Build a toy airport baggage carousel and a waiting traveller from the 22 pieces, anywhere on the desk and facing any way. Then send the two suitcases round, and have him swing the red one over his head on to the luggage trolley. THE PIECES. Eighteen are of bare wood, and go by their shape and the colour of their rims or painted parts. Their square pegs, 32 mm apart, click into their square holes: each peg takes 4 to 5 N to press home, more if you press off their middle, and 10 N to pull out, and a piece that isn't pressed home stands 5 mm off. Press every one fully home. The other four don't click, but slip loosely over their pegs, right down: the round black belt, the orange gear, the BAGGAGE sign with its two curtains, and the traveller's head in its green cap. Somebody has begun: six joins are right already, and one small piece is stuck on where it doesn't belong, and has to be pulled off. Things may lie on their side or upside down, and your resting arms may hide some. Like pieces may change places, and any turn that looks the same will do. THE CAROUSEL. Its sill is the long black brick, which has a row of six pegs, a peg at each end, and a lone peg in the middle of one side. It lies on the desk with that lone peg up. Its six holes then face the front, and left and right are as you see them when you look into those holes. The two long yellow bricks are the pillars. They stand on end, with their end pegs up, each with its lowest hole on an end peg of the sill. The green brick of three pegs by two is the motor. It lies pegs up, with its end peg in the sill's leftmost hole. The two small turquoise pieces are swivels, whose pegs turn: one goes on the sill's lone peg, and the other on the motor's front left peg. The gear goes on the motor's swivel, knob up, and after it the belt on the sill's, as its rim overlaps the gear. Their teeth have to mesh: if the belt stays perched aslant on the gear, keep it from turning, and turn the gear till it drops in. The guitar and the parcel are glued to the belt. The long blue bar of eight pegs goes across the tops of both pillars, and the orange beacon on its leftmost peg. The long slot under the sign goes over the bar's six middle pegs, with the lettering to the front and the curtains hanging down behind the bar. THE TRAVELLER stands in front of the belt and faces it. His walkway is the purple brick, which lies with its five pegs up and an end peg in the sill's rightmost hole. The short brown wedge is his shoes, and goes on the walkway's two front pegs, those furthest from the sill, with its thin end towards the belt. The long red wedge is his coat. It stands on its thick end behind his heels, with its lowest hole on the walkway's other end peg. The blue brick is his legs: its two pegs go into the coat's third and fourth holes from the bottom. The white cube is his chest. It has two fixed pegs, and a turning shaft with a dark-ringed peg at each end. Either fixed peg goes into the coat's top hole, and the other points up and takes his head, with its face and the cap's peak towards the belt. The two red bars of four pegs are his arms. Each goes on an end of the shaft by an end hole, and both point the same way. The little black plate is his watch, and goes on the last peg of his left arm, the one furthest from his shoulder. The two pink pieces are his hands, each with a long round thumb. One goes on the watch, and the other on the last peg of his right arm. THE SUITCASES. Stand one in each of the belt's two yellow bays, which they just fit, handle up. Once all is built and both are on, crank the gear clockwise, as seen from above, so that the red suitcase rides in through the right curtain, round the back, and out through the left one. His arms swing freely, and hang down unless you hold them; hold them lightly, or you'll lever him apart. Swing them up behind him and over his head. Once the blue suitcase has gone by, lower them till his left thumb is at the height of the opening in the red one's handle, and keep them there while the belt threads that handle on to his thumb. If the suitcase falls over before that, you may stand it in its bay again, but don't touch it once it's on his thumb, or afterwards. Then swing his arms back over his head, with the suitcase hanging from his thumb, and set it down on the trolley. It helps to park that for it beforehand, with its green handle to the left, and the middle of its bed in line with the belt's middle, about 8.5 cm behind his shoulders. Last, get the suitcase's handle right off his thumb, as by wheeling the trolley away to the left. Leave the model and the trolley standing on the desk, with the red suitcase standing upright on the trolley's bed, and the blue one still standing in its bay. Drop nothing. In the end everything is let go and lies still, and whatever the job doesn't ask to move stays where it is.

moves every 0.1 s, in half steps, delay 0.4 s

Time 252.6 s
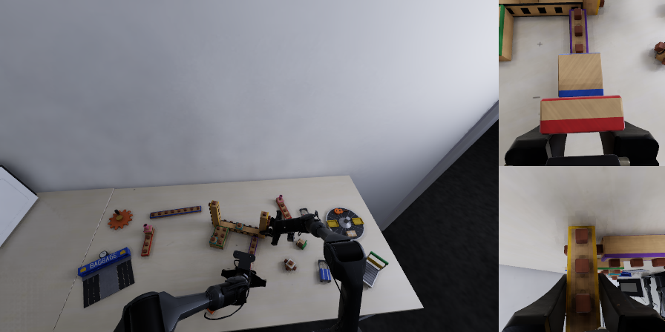C546 R519726366422560519476500403031 L502724318513587548597497477031

L490498495
L489498494
L489498494
L490498495
L490498495
L489498494
L490498495
L490498495
L490498495
L489498494
L489498494
L490498495
L490498495
L490498498
L487498501
L487498501
L489498500
L490498498
L490498498
L490498498
L490498498
L490500498
L493500498
L494502500
L496500501
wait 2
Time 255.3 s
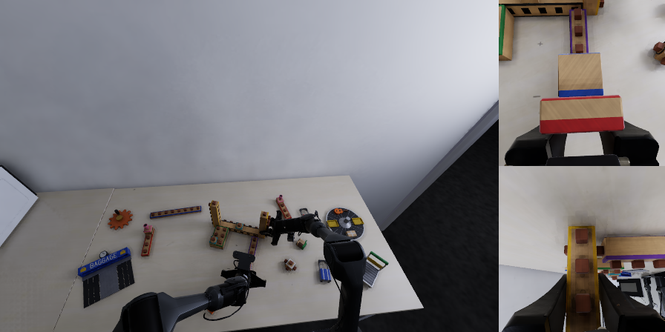C546 R519726366422560519476500403031 L502723318514587548597497477031

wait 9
L498502504
L498504510
L498506516
L501506516
L504506510
L504506507
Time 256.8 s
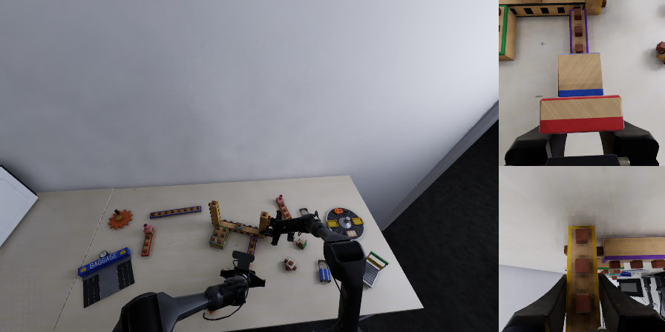C546 R519726366422560519476500403031 L501723319513587548597498478031

L504506507
L505506509
L504506507
L507506507
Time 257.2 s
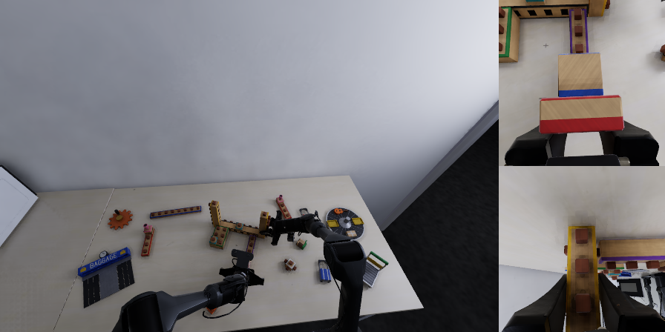C546 R519726366422560519476500403031 L500723319512587548597499478031

L507506507
L505506506
L505506509
L507506507
L505506506
L505506509
L504506507
L507506507
L507506507
L505506506
L504506507
L507506507
L507506507
L507506507
L504506507
L505506506
L505504506
L505502506
L505502506
L506502500
L504502493
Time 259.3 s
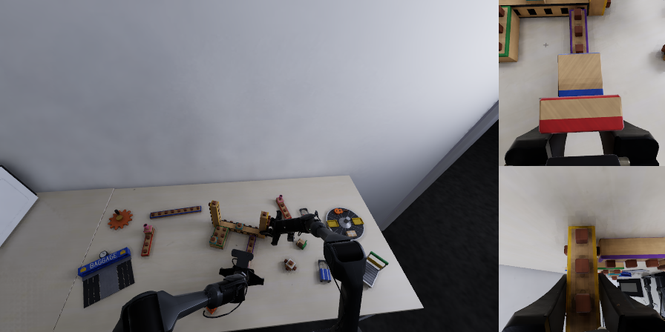C546 R519726366422560519476500403031 L500724319512587548598499478031

L503502489
L503502483
L501502480
L500502483
L500502486
L502502487
L502502487
L502502487
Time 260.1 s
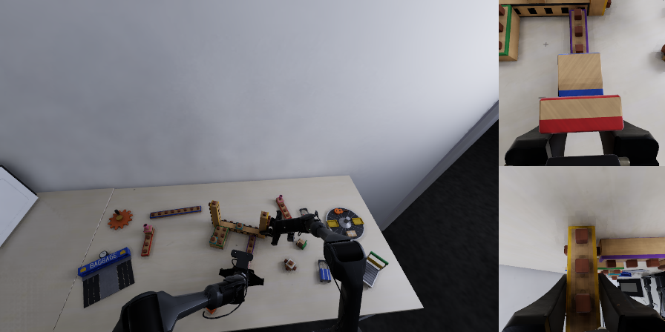C546 R519726366422560519476500403031 L500724319512587548598498479031

L502502487
L502502487
L500502489
L500502492
L499502496
L500500497
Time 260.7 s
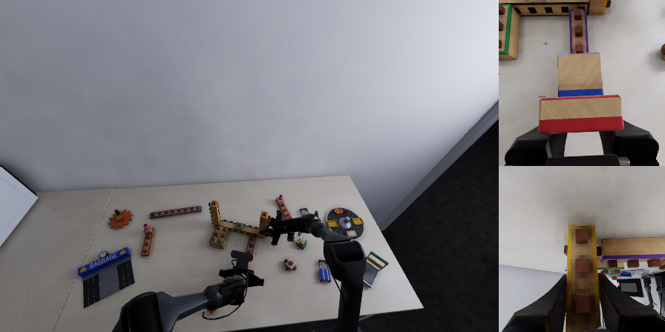C546 R519726366422560519476500403031 L500724318512587548598498478031

hold
R501498501 L501502499
R503498503 L504502499
L504502499
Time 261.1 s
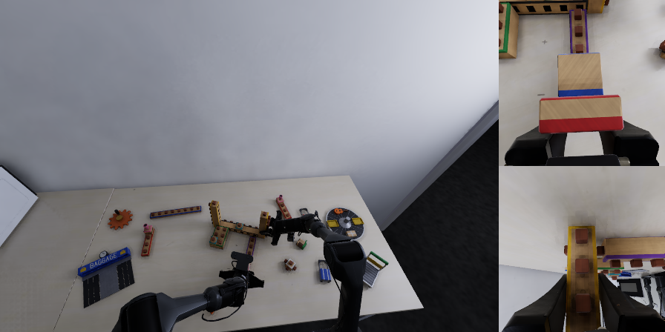C546 R519726366422560519476500403031 L500724318512587548598498478031

L504500499
L504500499
L504502499
L504502499
L504500499
L504500499
L504502499
L504500499
L504500499
L504500499
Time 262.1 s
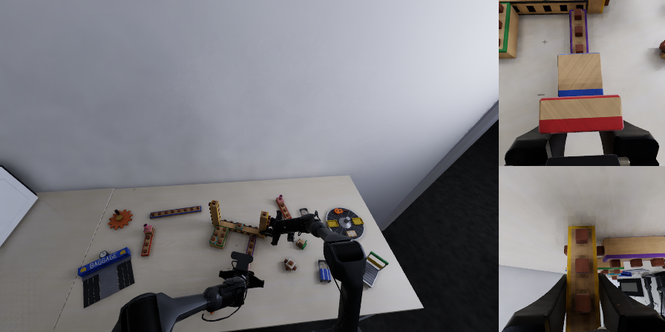C546 R519726366422560519476499403031 L500724318512587548598498478031

L504500499
L504502499
L503500500
L504500502
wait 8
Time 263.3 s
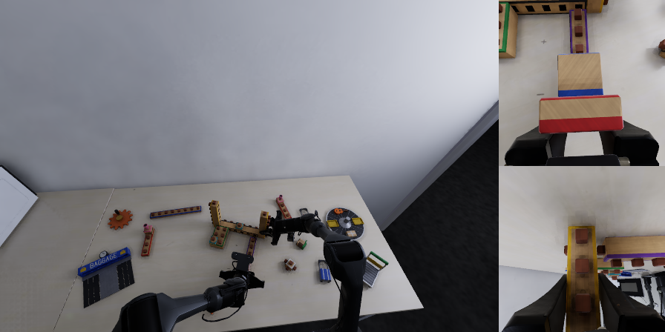C546 R519726366422560519476499403031 L500724317512587548598498478031

L501500507
L501500513
L502500517
L502500520
L501500516
L498502510
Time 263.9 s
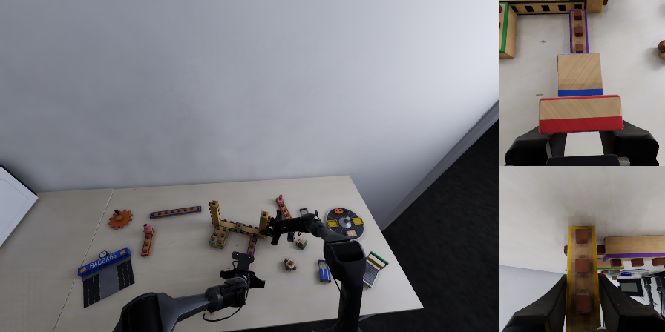C546 R519726366422560519476499403031 L501724318512587548597498478031

L498502507
L497502508
L496502507
L497500506
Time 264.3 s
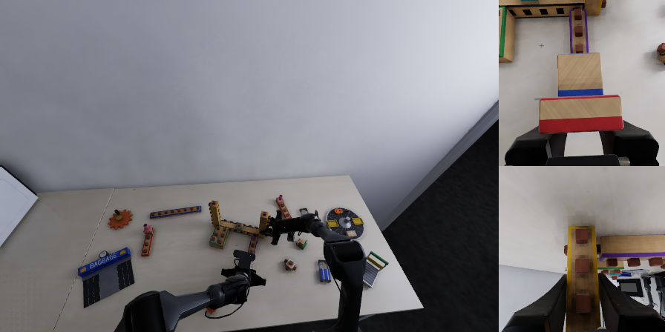C546 R519726366422560519477500403031 L502724319512587548597498477031

L497500508
L497502508
L496502507
L496502507
L498502507
L498500507
L496500507
L496502507
L496502507
L497502508
L498502507
L496502507
L496500507
L496502507
L497502508
L497502506
L497502506
L497500508
L497502508
L498500507
L496498504
L491494503503498500490
L487496504
L484496507501496501490
L481498507
L481498507
L483498505
L483498505
L488496508
L495496510503500500490
L501496513501502499490
L502496511
L501496513
L503496509
L501496507
L500494506
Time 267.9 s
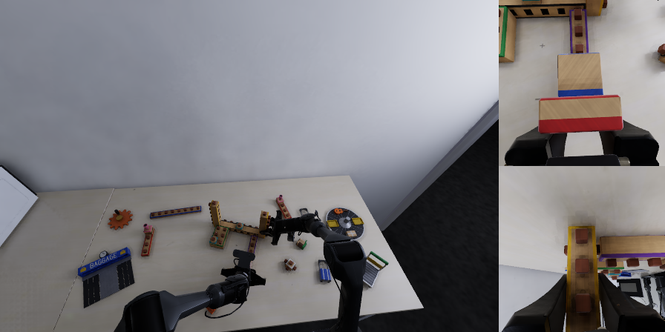C546 R519726366422560519477500403031 L501724320512587548597499478031

L501494504
L501496507
L500496506
L500496506
L501496504
L501496504
L501494504
L501494504
L500496506
L500496506
L501496504
L501496504
L501496504
L501496504
L501494504
L501496504
L501496504
L501496504
L501496504
L501496504
L500496503
L500496503
L501496501
hold
R493504487496496501490 L504492510503502497490
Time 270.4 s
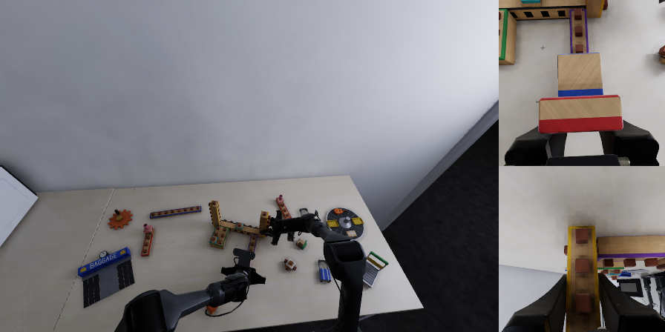C546 R519726366422560519477500403031 L501724321513587548597498478031

R487506477494492503490 L507488516506504497490
R481506468491490503490 L508484520507504496490
R481506468490490504490 L508484520507504496490
R481508463490488504490 L509482521507504496490
R477508458489488505490 L509480524507504496490
R476508454487486507490 L511478526509504495490
R473510448486484505490 L512476527509504495490
R471510443484482507490 L513474526510504493490
R469510441483482508490 L513472526510504493490
R471510443484482507490 L512474524509504495490
R471510443484482507490 L513474523509504495490
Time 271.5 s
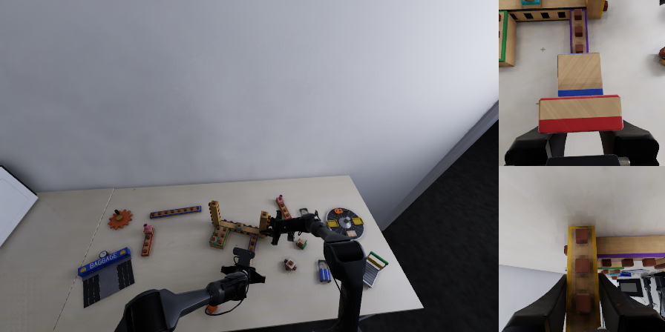C546 R519725366422560519477500403031 L501724321513587548597498477031

R471510443484482507490 L513474523510504493490
R471510443484482507490 L512474524509504495490
R471510443484482507490 L513474523509504495490
R471510443484482507490 L513474523509504495490
R471510443484482507490 L513474523510504493490
R471510443484482507490 L513474523510504493490
R479506460489488505490 L509482516507502496490
R485504473493492504490 L508486509504502496490
R491502481496494504490 L507490504503500497490
R493502484497494503490 L507490504
R496500490499498501490 L506494503
R497500494 L503496500501500499490
R500500500500500500490 L503498497
R501498504501502499490 L502500496500500500490
R504498510503502500490 L500502494
R508496514504504499490 L500502494
R508496517506506497490 L499504493499498501490
R508496517504506499490 L499504493
R508496517504506499490 L499504493
R508496517504506499490 L499504493
R508496517504506499490 L499504493
R508496517504506499490 L497504494
R508496517504506499490 L497504494
R509496516504504499490 L499504493
R508496514504504499490 L497504494
R508496514504504499490 L497502494
R508496514504504499490 L499504493
R507496513504504499490 L499504493
R507496513 L497504494
R507496513 L497504494
R507496513 L497504494
R507496513 L497504494
R505496511 L497504494
R505496511 L497502494
R505496511 L497502494
R505496511 L500502494
R505496511 L500502494
R505496511 L500502494
R505496511 L500502494
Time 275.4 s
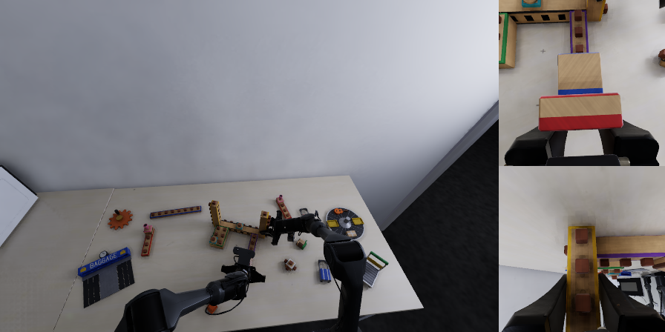C546 R519725366422559519476499403031 L501723322513586549597498477031

R505496511 L500502494
R505496511 L500502494
R505496511 L500502494
R505496511 L500502494
R505496509 L499502496
R505496509503502500517 L499502496499500501517
R505496509503502500517 L499502496499500501517
R503498506501502499512 L497502497499500501512
R492502488 L494502503
R488504481494494503500 L493500507
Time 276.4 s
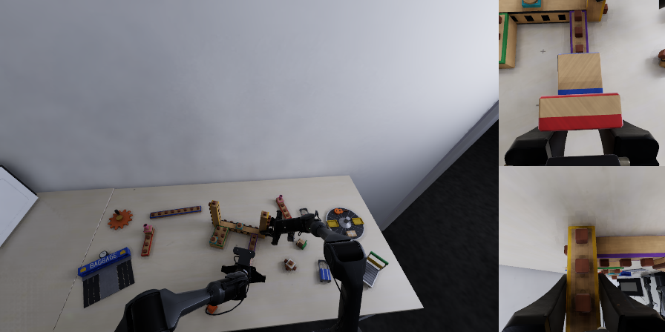C546 R520725367422559520476500403036 L502723322513586549597498477035

R485504478494494503500 L493500507
R485504478494494503500 L493500507
R498496474493494501500 L492488500
R507488469491494503500 L492476494
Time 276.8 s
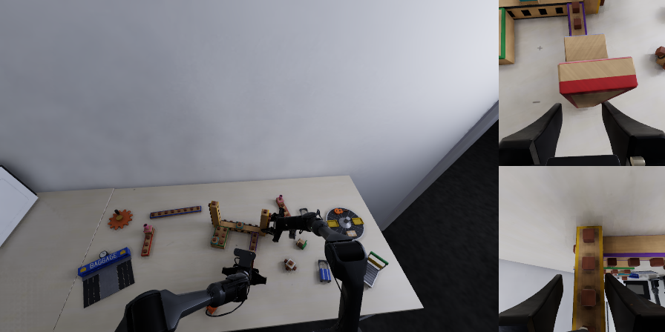C546 R522725370424560524472504404048 L502724320513587548597497477047

R527472461493492501500 L489456483503504503500
R541462453494490500500 L485442476504508504500
R532462423500480494480 L484448480505518511500
R517470396506472489480 L481462485507526516500
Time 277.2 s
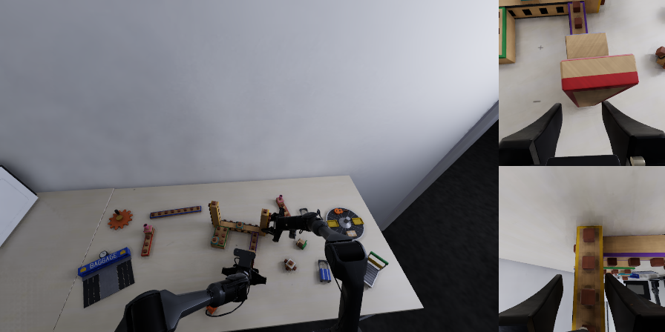C546 R523724371424560526472505404048 L502723320513587548597497478047

R492486392502468490490 L485478492507524516500
R482494385505464487500 L485484495508528517500
R482498379506460486500 L482488495508532520500
R481502389503464489500 L482492498507528519500
